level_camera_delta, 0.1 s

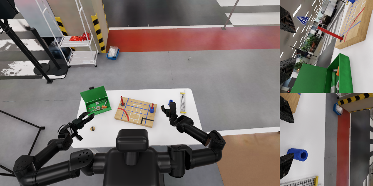R 252 1216 654, -4 55 84, 100 -1 5, 69. L -406 1101 525, 54 25 81, -81 41 42, 57. Camera 1327, 0 84 55, 100 1 0

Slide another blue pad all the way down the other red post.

R521514516501515500505 L500500500500500500501
